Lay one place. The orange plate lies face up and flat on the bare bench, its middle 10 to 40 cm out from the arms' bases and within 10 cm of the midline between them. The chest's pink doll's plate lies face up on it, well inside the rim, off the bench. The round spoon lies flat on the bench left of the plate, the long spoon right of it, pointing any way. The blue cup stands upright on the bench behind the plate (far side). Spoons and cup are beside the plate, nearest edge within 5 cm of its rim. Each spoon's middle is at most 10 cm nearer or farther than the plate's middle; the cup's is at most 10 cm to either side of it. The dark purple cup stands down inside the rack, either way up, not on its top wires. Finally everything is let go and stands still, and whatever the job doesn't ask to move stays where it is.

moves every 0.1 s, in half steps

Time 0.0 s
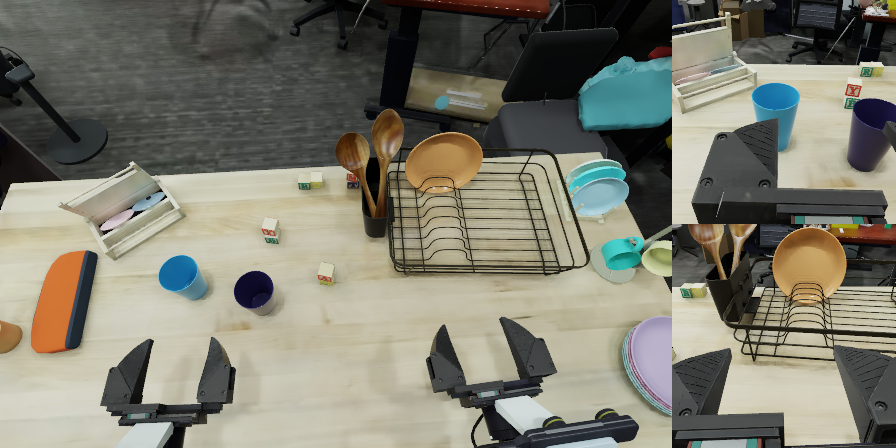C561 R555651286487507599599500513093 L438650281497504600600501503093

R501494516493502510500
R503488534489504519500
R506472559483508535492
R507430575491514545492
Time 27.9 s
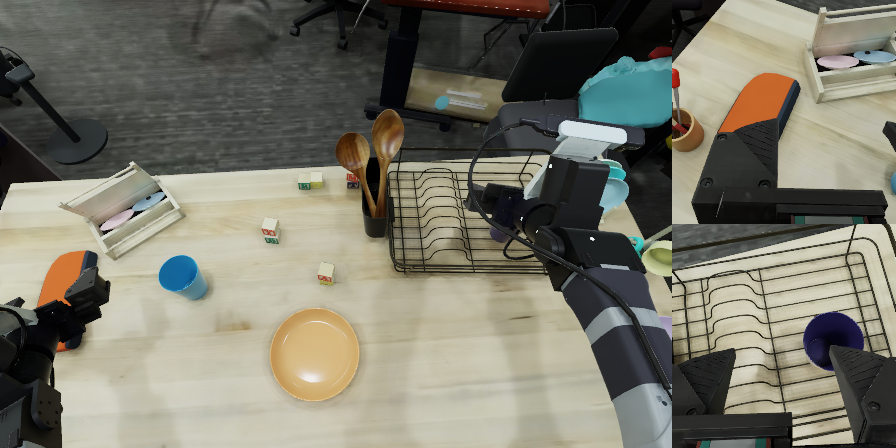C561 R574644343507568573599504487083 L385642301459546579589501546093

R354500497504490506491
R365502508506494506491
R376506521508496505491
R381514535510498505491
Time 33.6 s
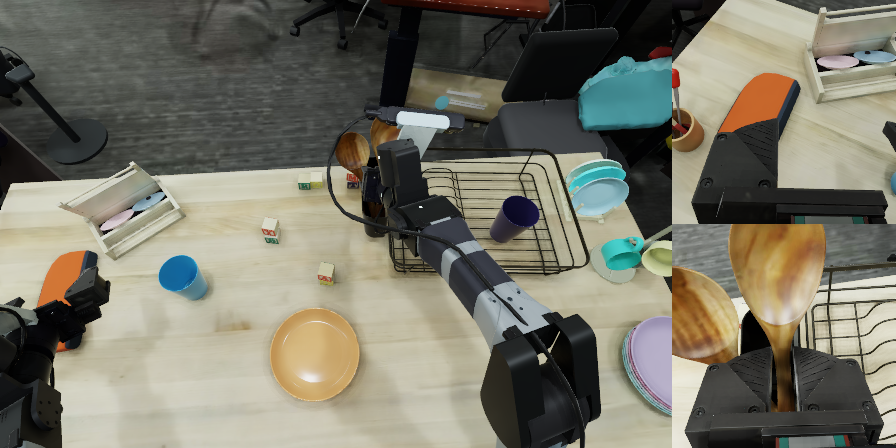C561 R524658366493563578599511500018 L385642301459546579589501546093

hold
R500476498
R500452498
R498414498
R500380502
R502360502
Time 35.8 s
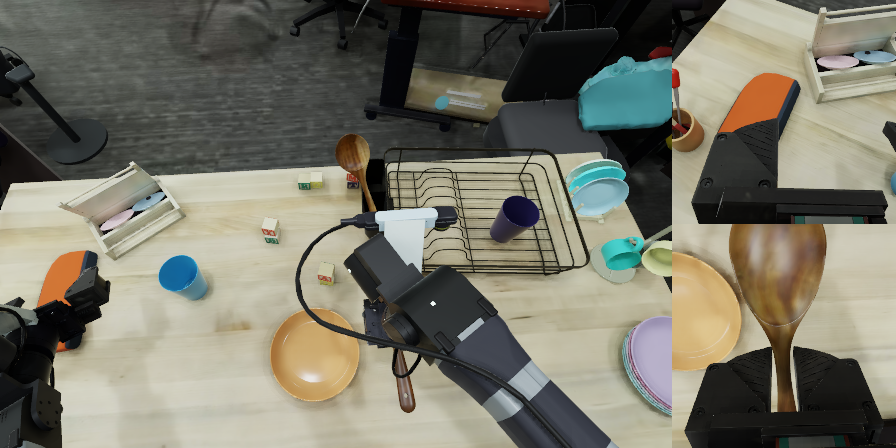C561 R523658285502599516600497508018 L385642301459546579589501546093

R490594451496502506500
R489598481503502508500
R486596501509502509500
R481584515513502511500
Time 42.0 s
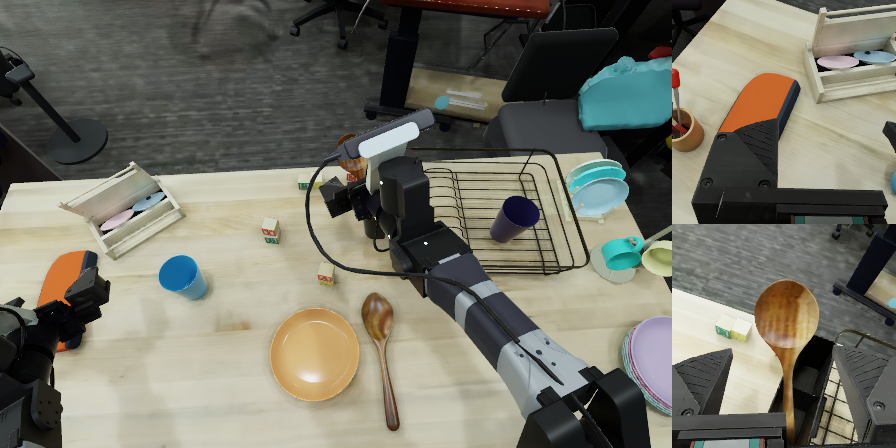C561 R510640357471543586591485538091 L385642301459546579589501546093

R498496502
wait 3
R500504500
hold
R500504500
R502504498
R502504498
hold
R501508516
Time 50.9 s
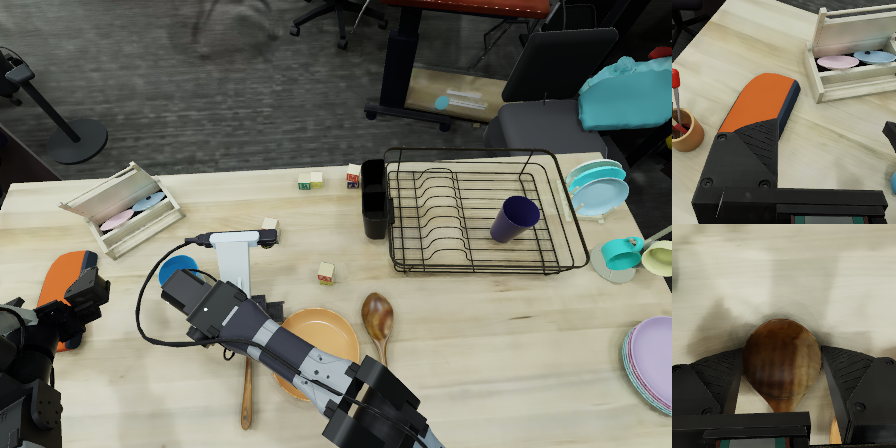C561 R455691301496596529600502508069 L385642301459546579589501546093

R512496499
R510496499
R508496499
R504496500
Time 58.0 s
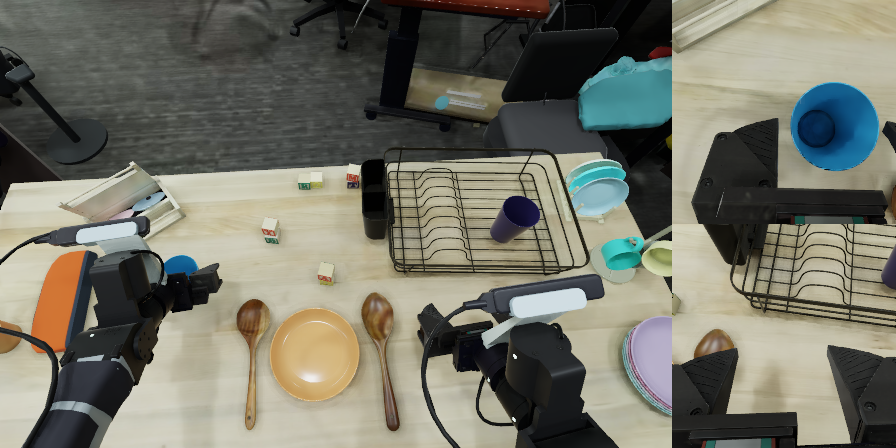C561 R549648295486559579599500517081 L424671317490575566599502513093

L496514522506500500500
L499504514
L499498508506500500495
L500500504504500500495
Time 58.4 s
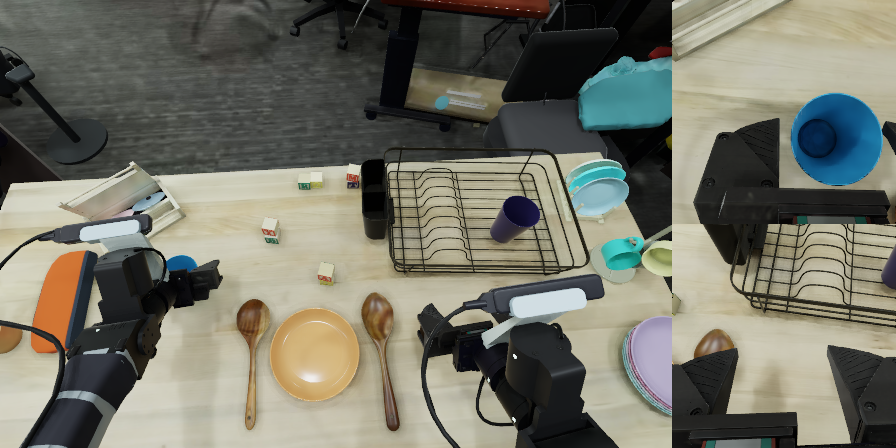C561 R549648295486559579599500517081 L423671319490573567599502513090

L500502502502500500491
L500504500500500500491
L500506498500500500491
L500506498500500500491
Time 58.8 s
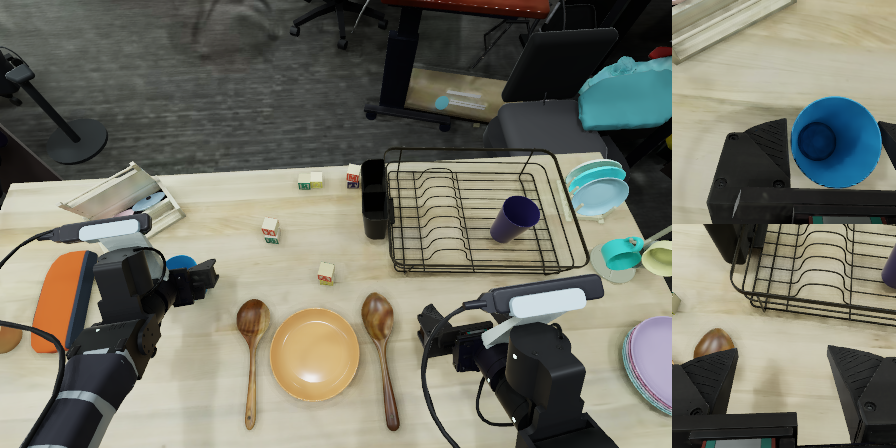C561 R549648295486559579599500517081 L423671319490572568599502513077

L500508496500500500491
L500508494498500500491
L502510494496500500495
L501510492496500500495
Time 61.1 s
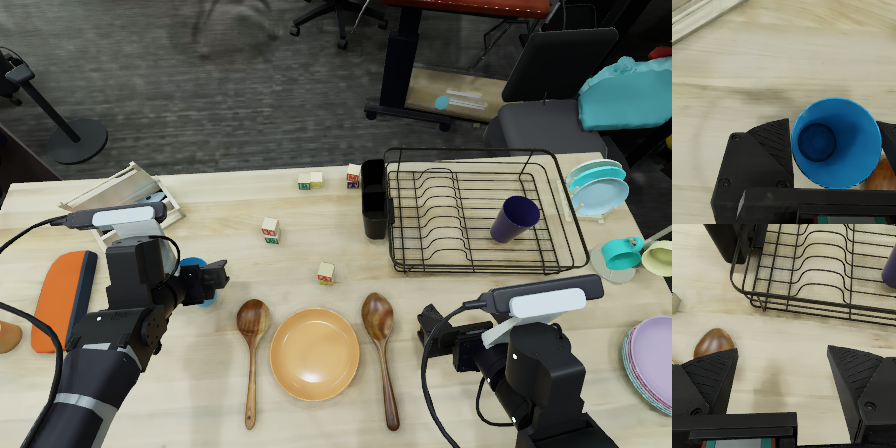C561 R549648295486560579599500517081 L433664317494579561600502508075

L629382517520536499500
L649412515520546497500
L653434517518550497500
L657438522520552495500
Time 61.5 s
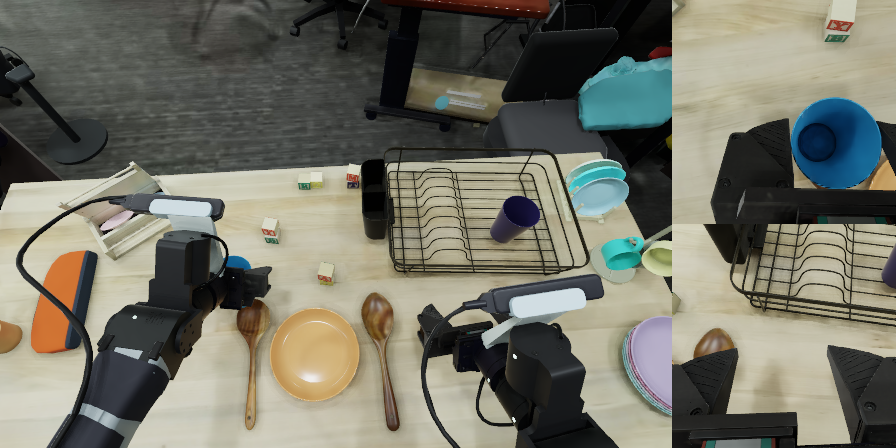C561 R549648295486560579599500517081 L456660314508580560599502485075

L640458530523544494500
L626484537525538494500
L587508540525522494500
L561524541525512492500
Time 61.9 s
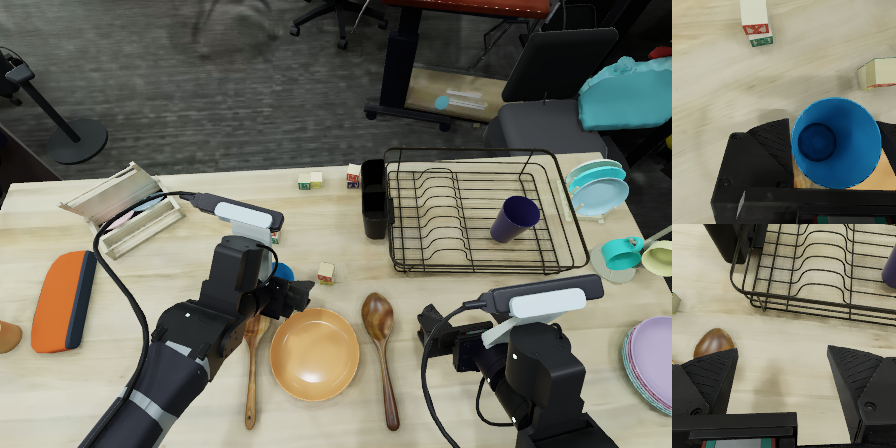C561 R549648295486560579599500517081 L473665313519580557594501467075

L537516543525506492500
L528496550527502490500
L521494544523502492500
L514500533519500493500
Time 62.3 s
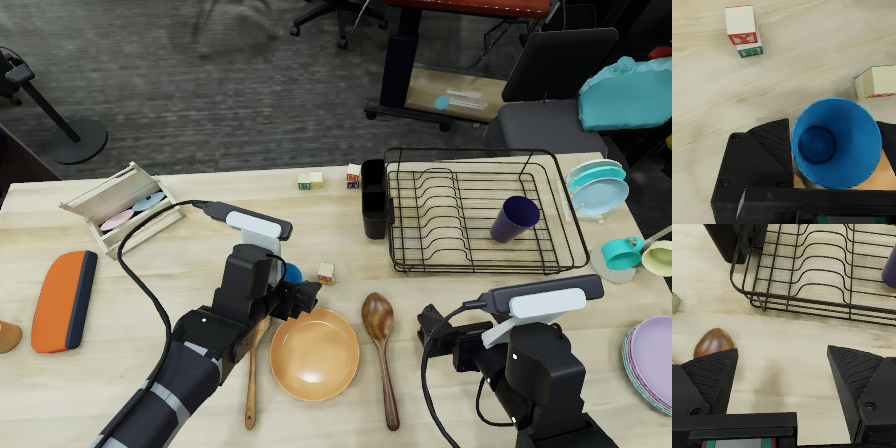C561 R549648295486560579599500517081 L476671315521577560594501465075

L510500525512500495500
L509500519508500497500
L507502515506500498500
L507502513
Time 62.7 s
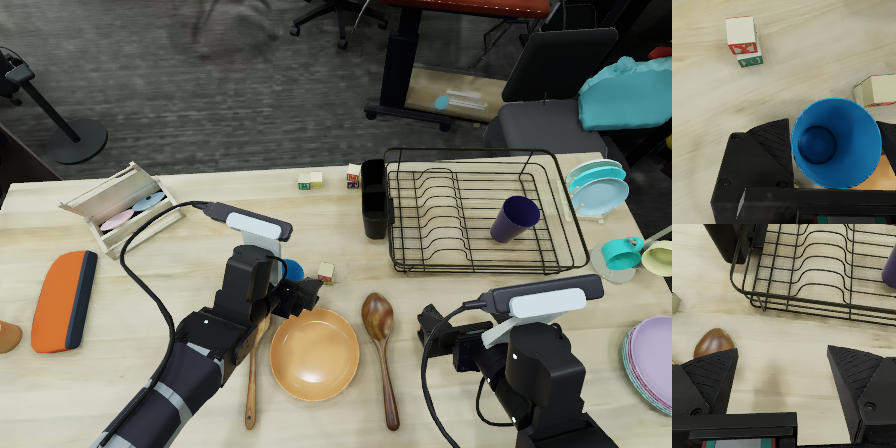C561 R549648295486560579599500517081 L477671317522574564594502465075

L505502510
L505500510
L503502508
L502502504
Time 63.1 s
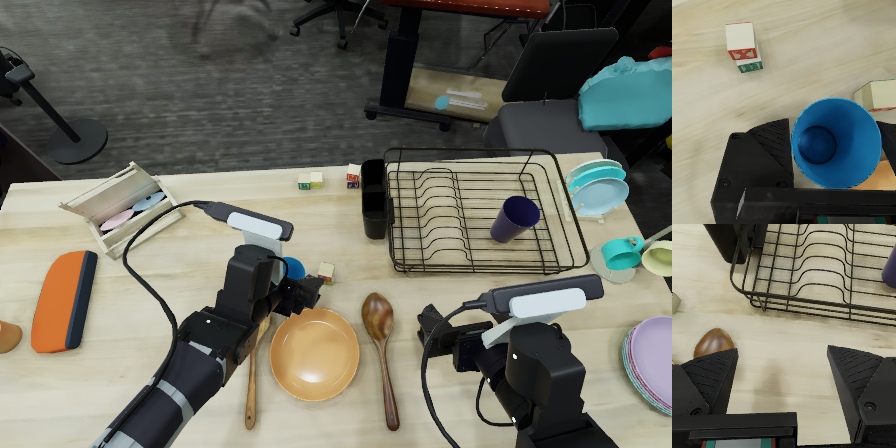C561 R549648295486560579599500517081 L477671318523573565594502465075

hold
hold
hold
hold
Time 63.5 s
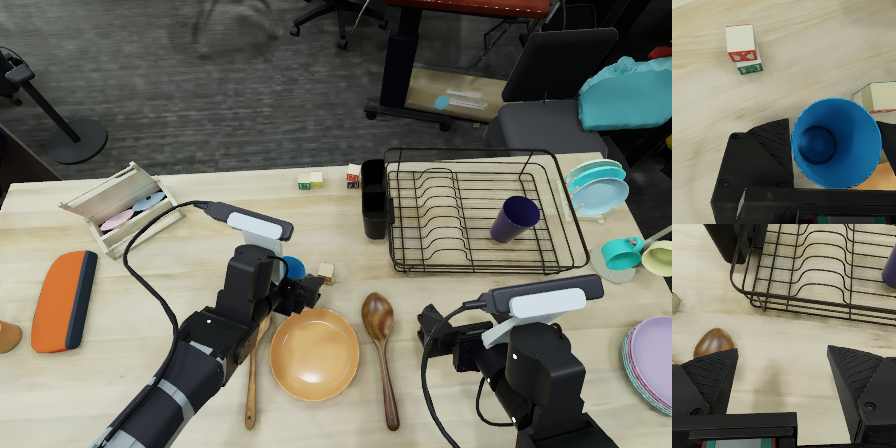C561 R549648295486560579599500517081 L477671318523572565594502465075

L500502498498500500518
L500502498498500500518
L502496500500500498512
L505472510508500497500
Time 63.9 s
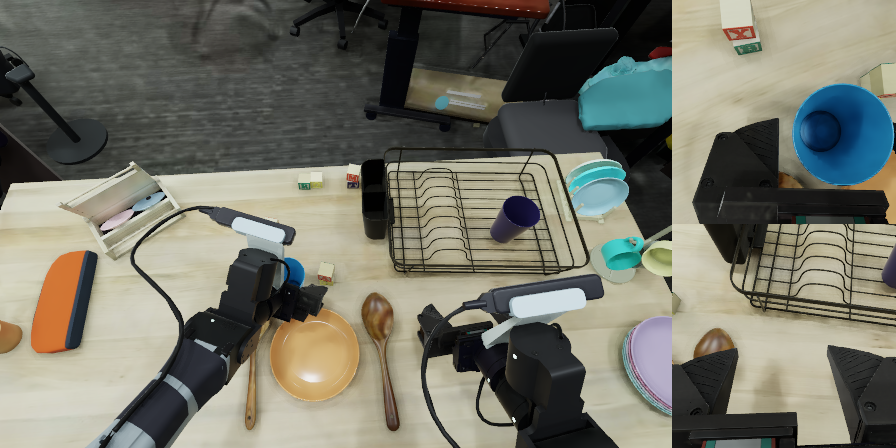C561 R549648295486560579599500517081 L476676316521577561594502465092

L507460519512500495500
L509460519512502495500
L502440504512500495500
L497422488512500495500
L474398472512500501500
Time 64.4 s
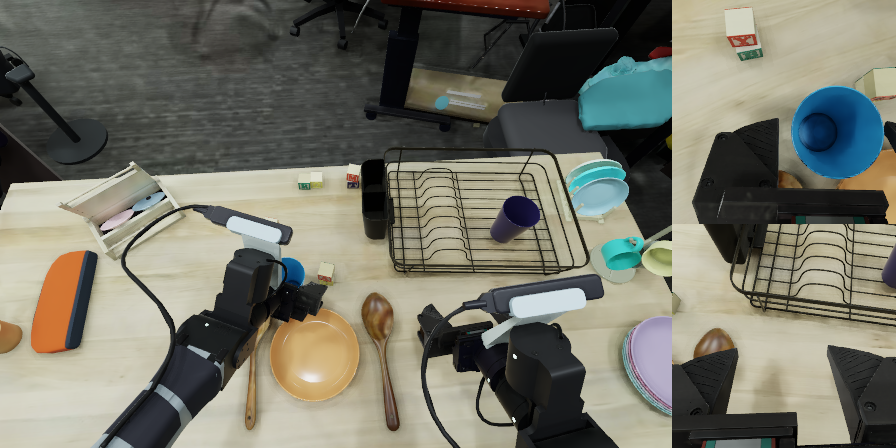C561 R549648295486560579599500517081 L476670315522574564594502466093

L455394457508500507500
L407424479504502528495
L365452506502504548495
L336478528497504562491
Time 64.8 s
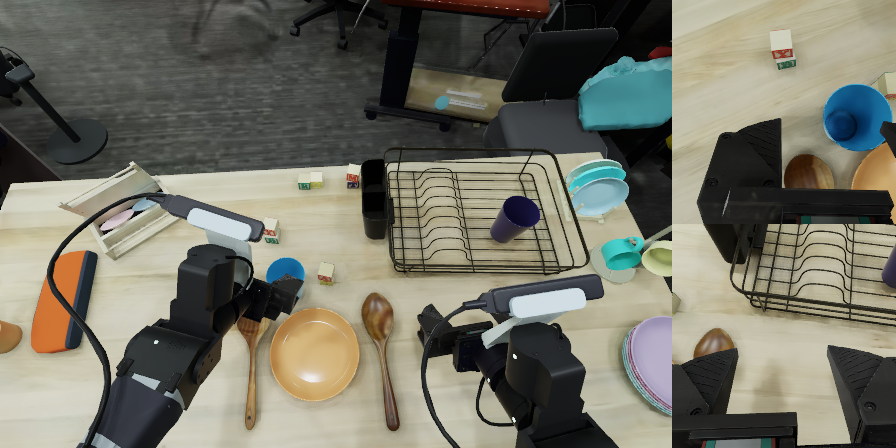C561 R549648295486560579599500517081 L463655314514571569594513467087

L327492529493506572491
L333492534487512573491
L333494536481514573491
L331492536475514570491
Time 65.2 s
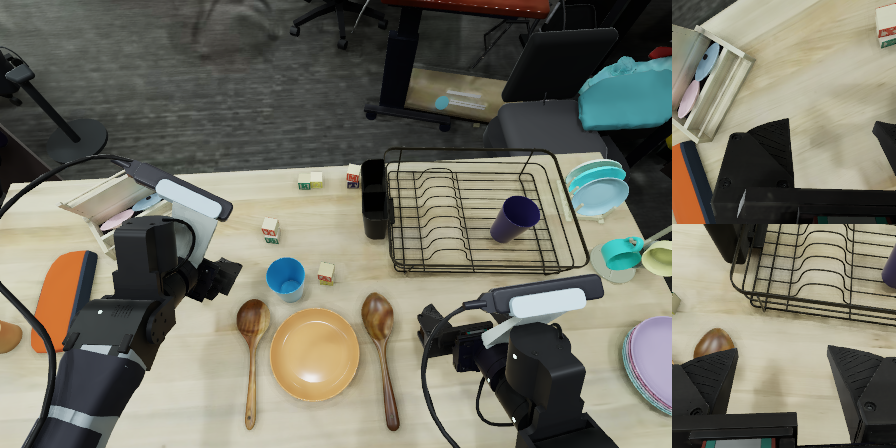C561 R549648295486560579599500517081 L436651321491574567585540466073

L331492534471514570491
L341502532467516564491
L349512533464518557491
L365534534462518547491
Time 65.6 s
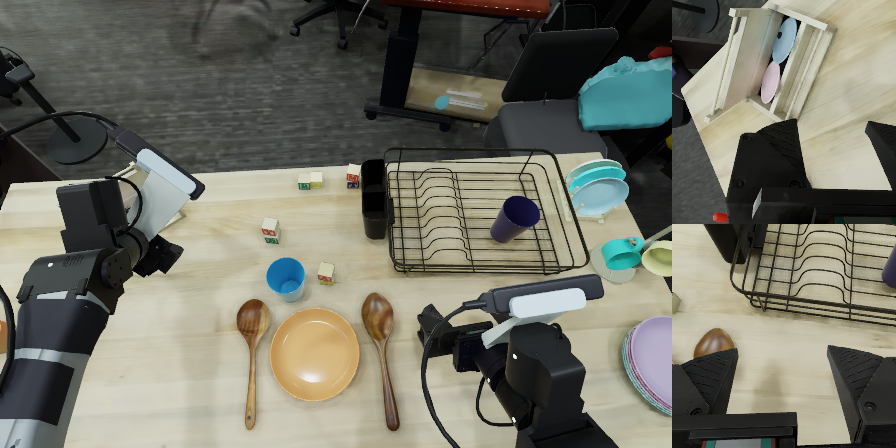C561 R549648295486560579599500517081 L411648330472575560569559458059

L377548537463518539491
L399564537466518530491
L413572538470518524491
L427574539475518518491
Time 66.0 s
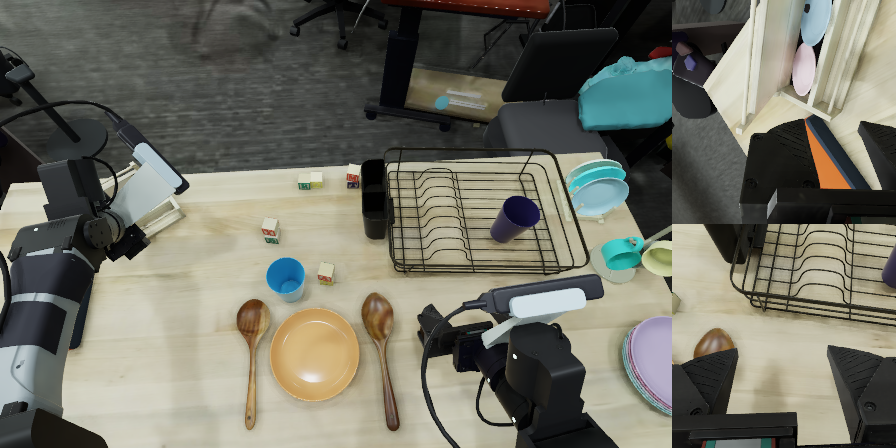C561 R549648295486560579599500517081 L395657337465579551558561446046

L431574541477516514491
L437568541481514511491
L441564540483512509491
L454552527487512507491
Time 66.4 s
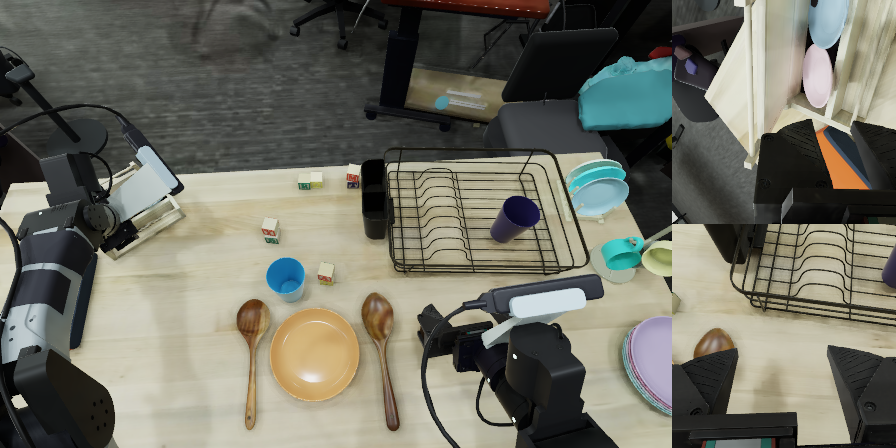C561 R549648295486560579599500517081 L386666343463580546551559438032

L464544519488510505491
L479530511492508503491
L487520509494506502491
L492518501494504500494
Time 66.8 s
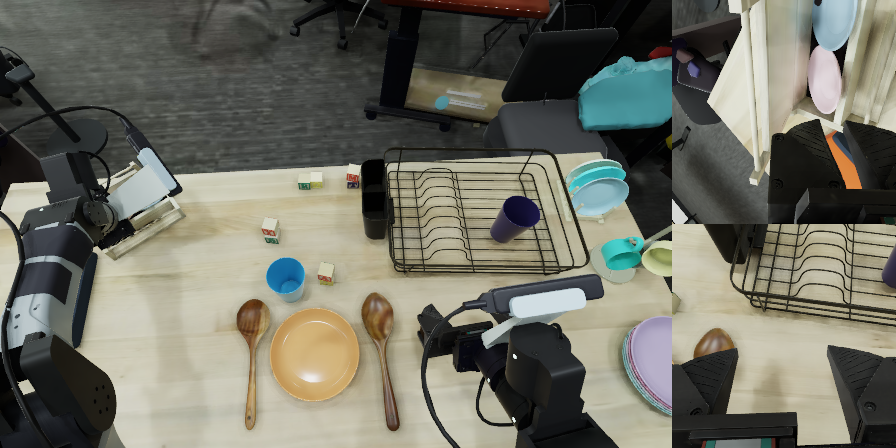C561 R549648295486560579599500517081 L383669345463581546548559436019

L492518501494504500500
L494520500494502498500
L494524498494502498500
L494524494494502498500
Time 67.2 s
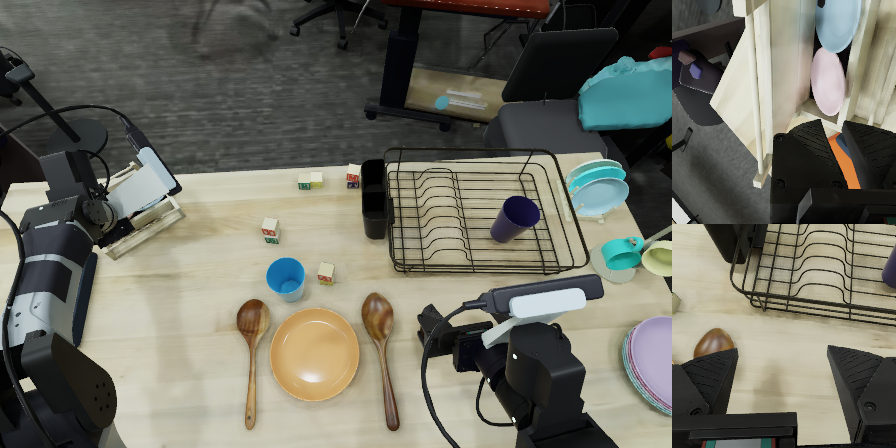C561 R549648295486560579599500517081 L383669346463581546548559435018

L496518494494502498500
L500510496
L502504498
hold
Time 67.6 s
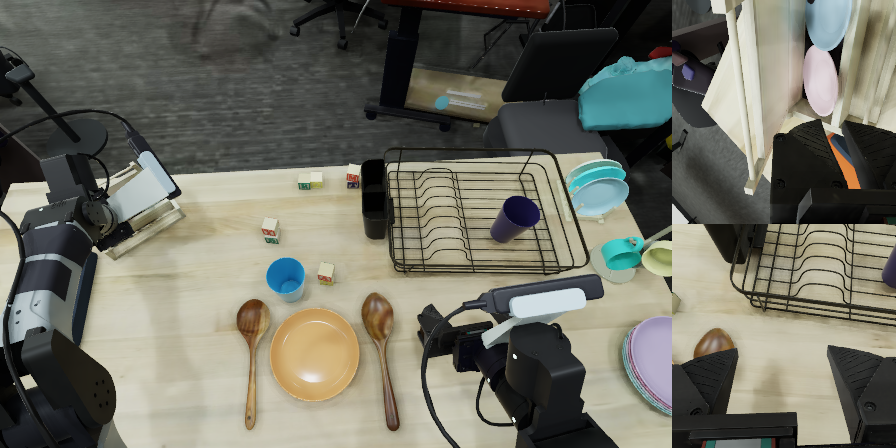C561 R549648295486560579599500517081 L382671345464582544548557433018

L502494502
L500494502
L500496502
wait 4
L500510504
L497520508
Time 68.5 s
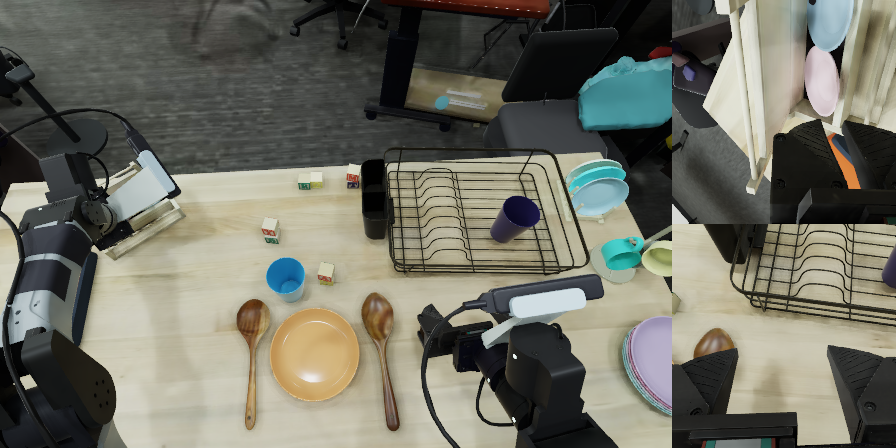C561 R549648295486560579599500517081 L382671345464582544548557433018

L495532512
L493538516
L491538517
L491532517
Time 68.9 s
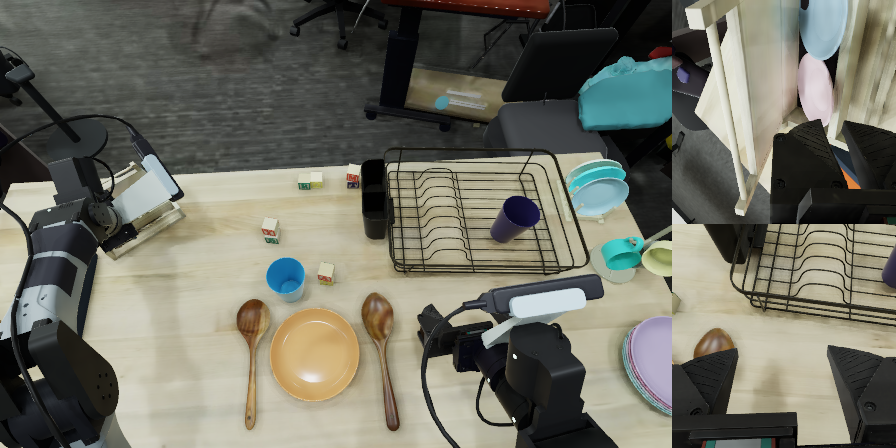C561 R549648295486560579599500517081 L382677346464583543548555432018

L489524519
L489518519
L487514519
L487510517
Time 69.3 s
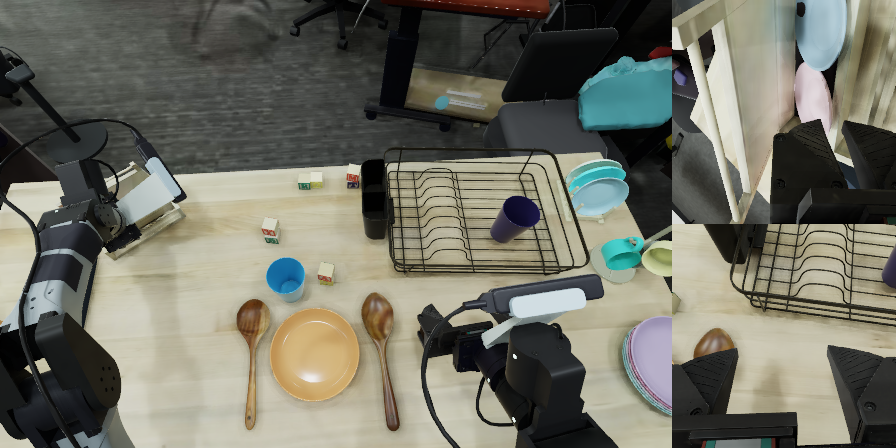C561 R549648295486560579599500517081 L381680348465583543548555432018

L489506513
L489502511
L491500509
L491500509
L491500507
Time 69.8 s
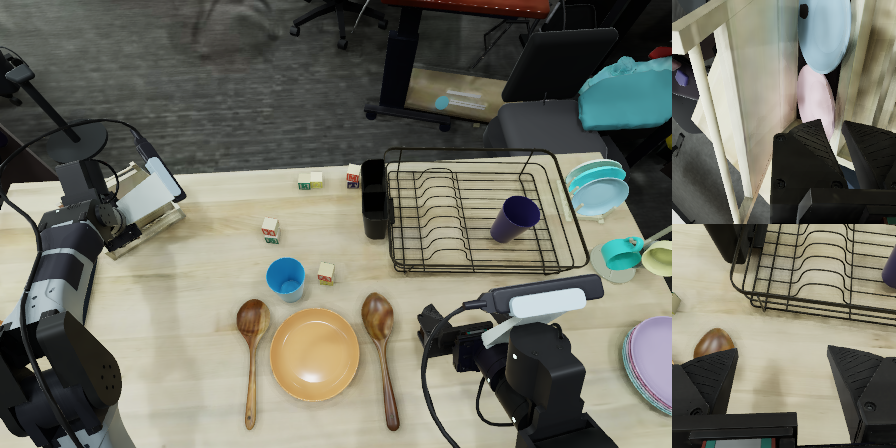C561 R549648295486560579599500517081 L381681349464583543548556432018

L491500507
L494500506
L496500504
hold
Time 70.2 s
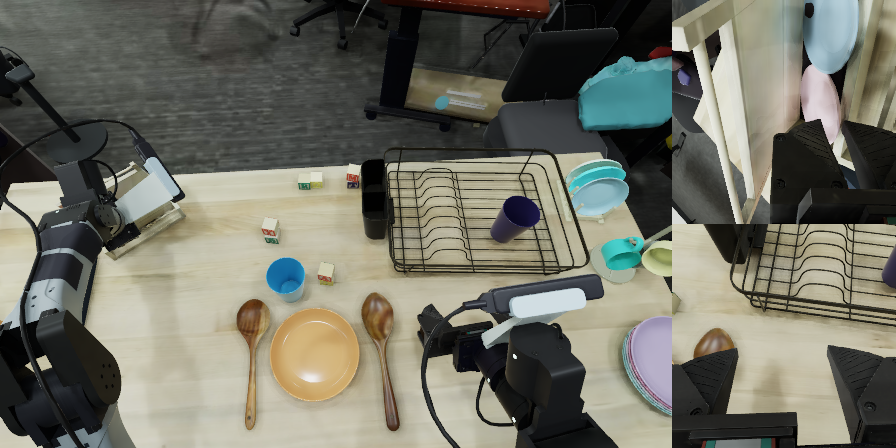C561 R549648295486560579599500517081 L380681349464582544548557433018

hold
hold
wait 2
L502502498500500500495
L502502498500500500495
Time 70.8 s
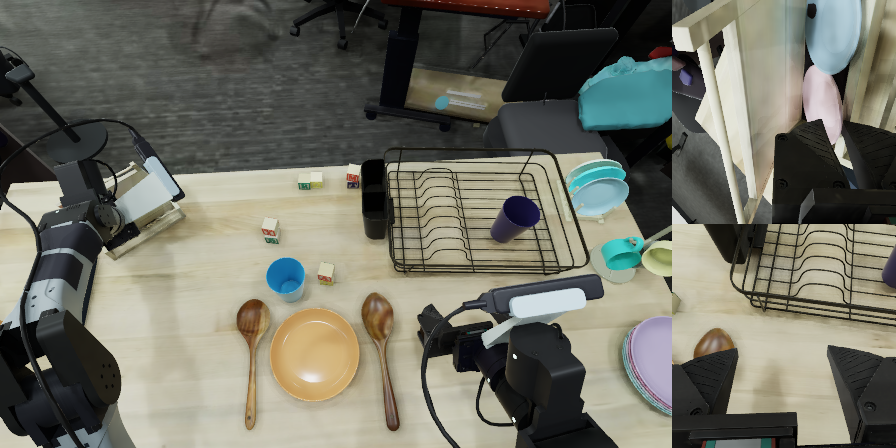C561 R549648295486560579599500517081 L380681350464582545548557434015

L502502498500500500492
L502502498500500500493
L502502498500500500495
L502502498498500500496
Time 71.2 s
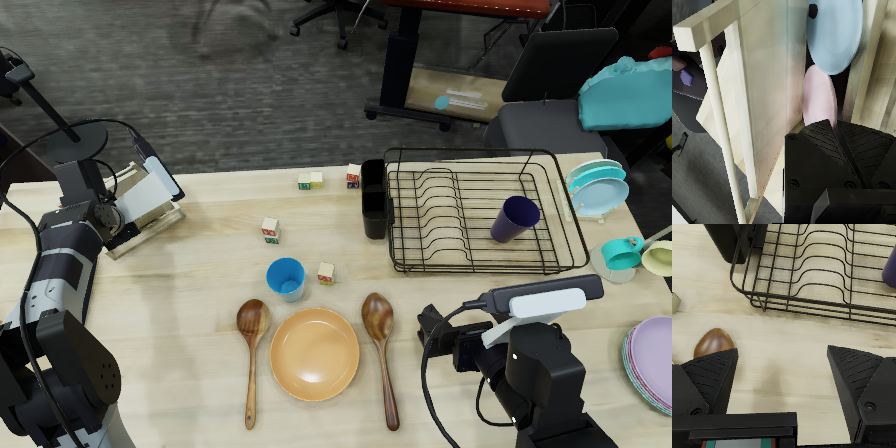C561 R549648295486560579599500517081 L379680350464582545548558434003

L502502496
L500502496
L500502496
hold
L498496496500500500505
L496490494
L494482494502500502500
L494474494
L494474494
L494474494
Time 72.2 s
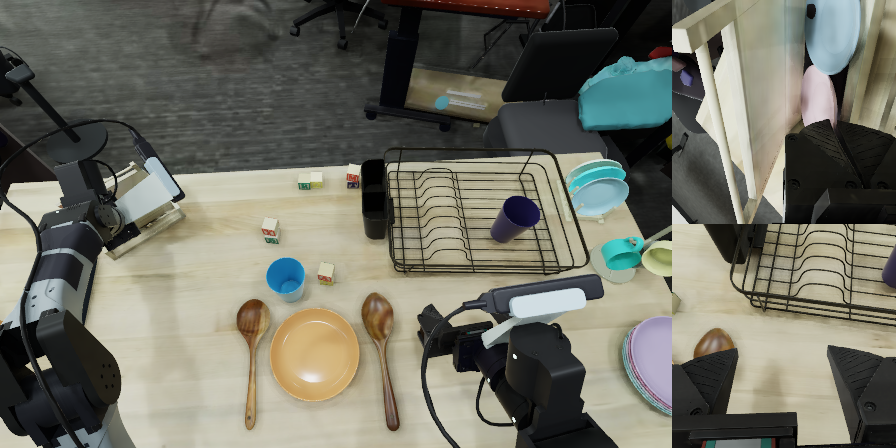C561 R549648295486560579599500517081 L379681350464582545547557433003

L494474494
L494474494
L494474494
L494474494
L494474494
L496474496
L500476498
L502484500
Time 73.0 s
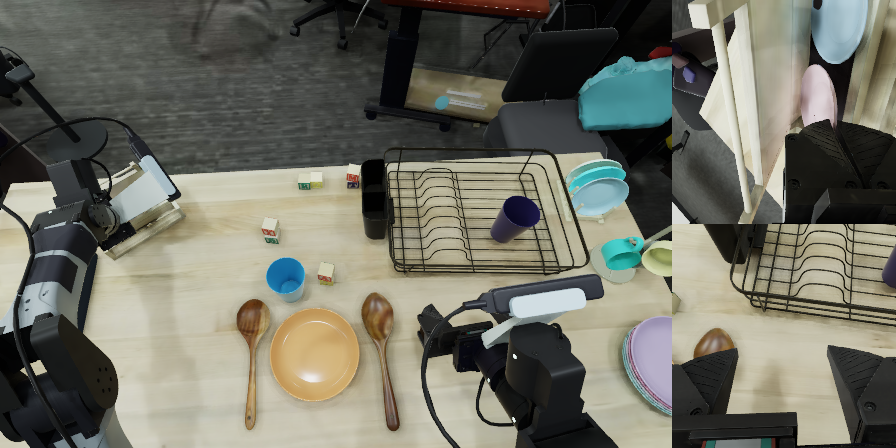C561 R549648295486560579599500517081 L379678349463581545548558434001

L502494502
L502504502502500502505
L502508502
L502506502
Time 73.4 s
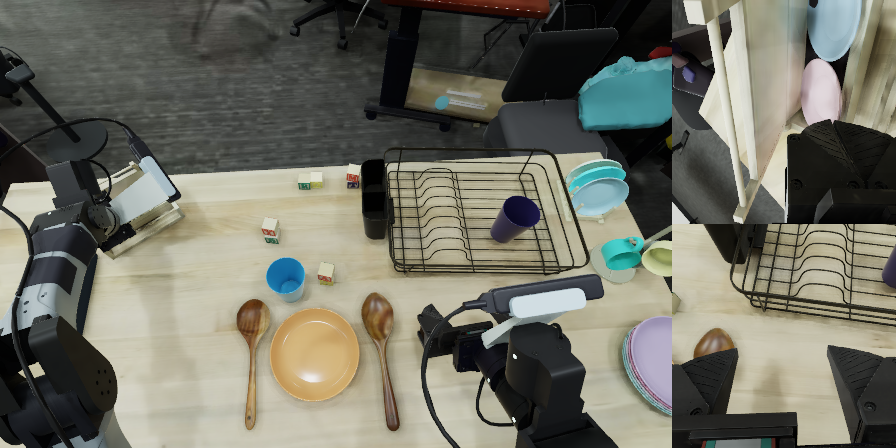C561 R549648295486560579599500517081 L379678348463582545548558434000

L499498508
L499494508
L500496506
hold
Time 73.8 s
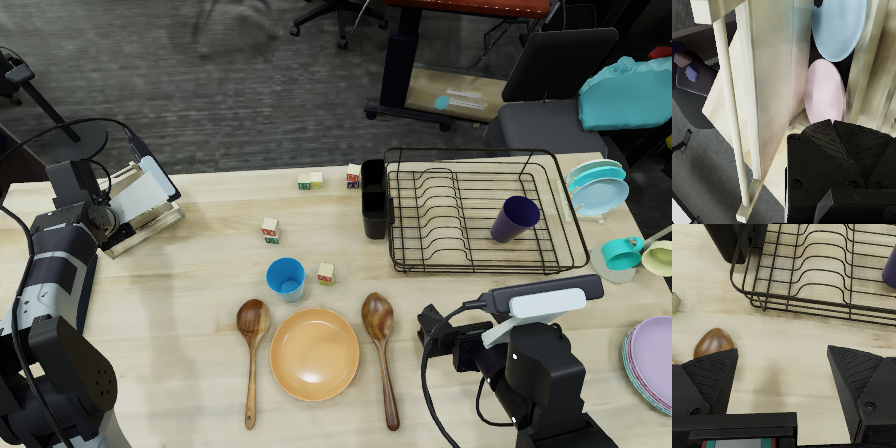C561 R549648295486560579599500517081 L378677349462581546547559435000

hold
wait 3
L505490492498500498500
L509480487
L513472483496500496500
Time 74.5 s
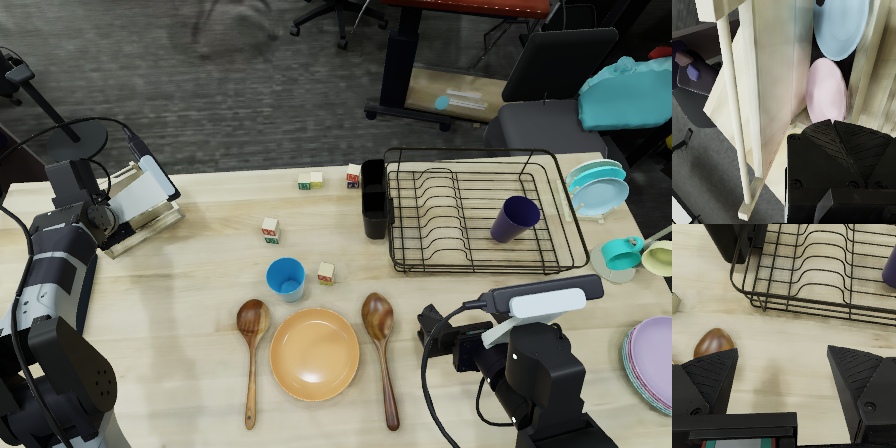C561 R549648295486560579599500517081 L378676348462580546547559435000

L516466479494500496500
L513476483494500496500
L511484489
L508488495
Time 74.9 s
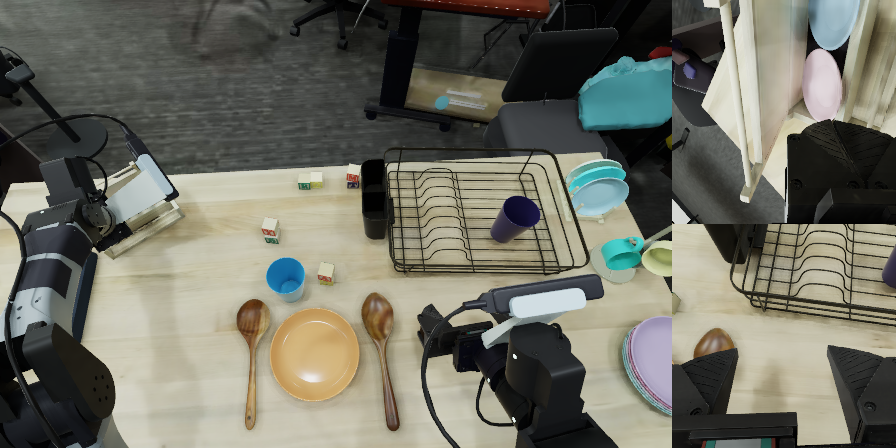C561 R549648295486560579599500517081 L379674346463582544548557433000

L506488498
L506486500
L506484502
L504486502
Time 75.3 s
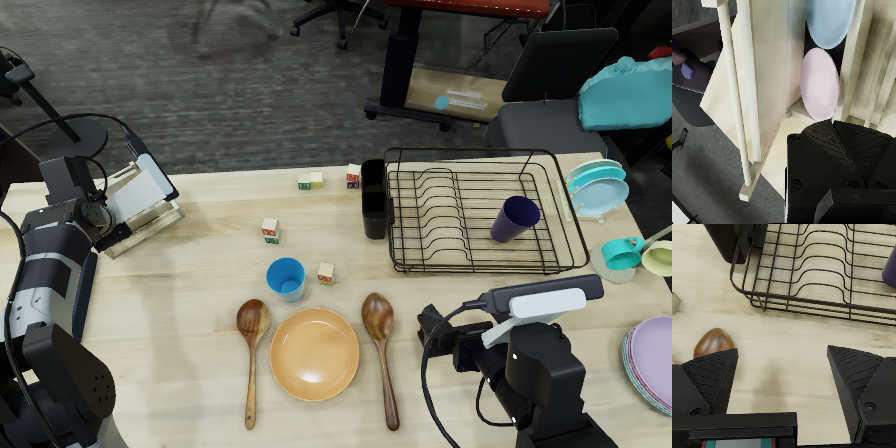C561 R549648295486560579599500517081 L380674346463582543548557433000

L504488502
L502496500
hold
hold
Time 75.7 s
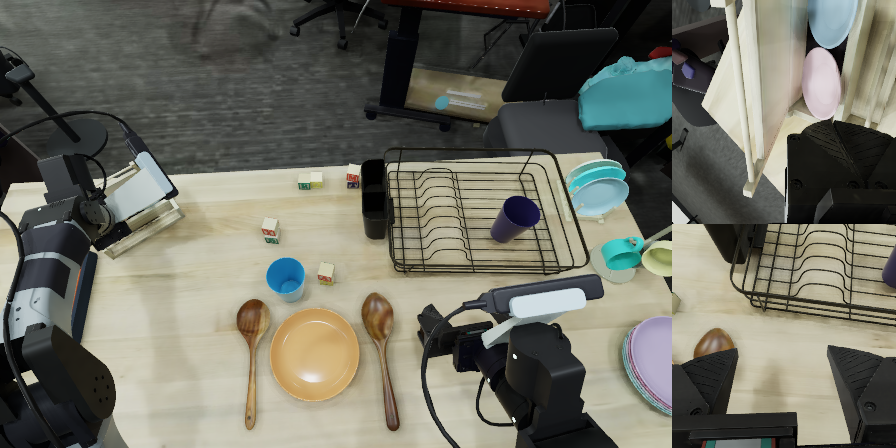C561 R549648295486560579599500517081 L380673346463582543548557433000

hold
hold
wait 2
L498512504502504500516
L494524506502506500516
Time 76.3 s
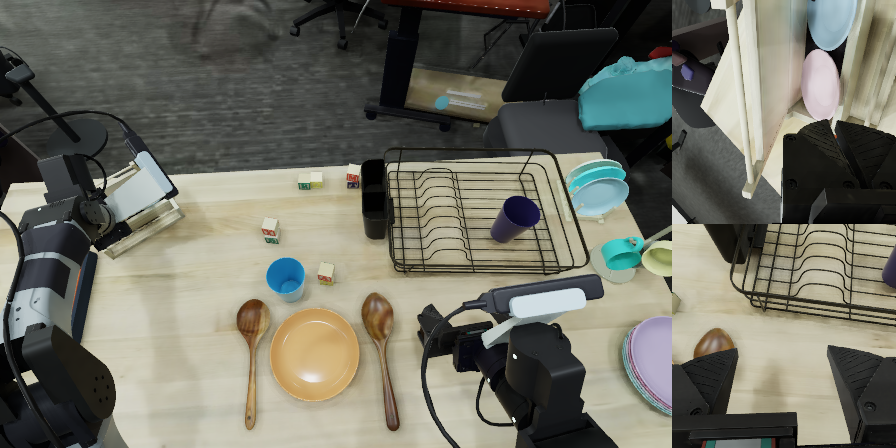C561 R549648295486560579599500517081 L380673346464582544548557434010

L493536510500510502511
L493548510498512502500
L489554507496510502500
L487562507494506502500
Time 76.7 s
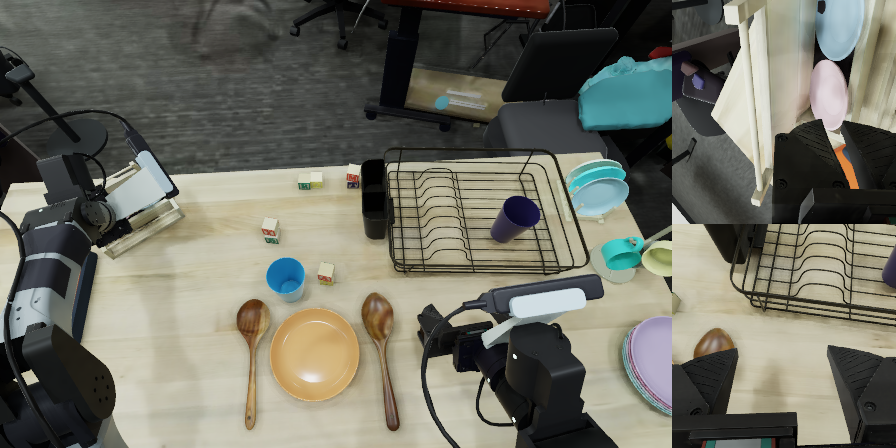C561 R549648295486560579599500517081 L380672349465580549545560434016

L484570505492504499500
L484578503490504499500
L486578501490502499500
L486570499490502499500
